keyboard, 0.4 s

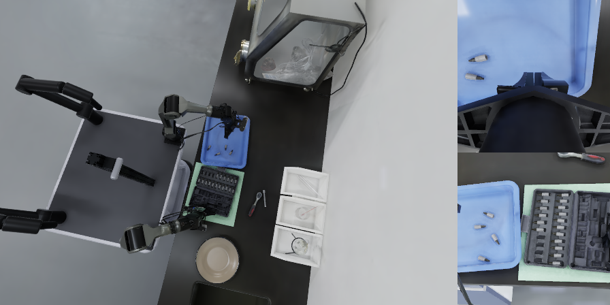R -127 1307 40, 10 94 34, 99 -5 -15, 0. L 35 1255 474, 16 99 2, 31 -7 95, 0. Camera 1337, 1 97 26, 100 -1 0

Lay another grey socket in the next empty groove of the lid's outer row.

L> a1 f8 s44 k7 q25 j2 z25
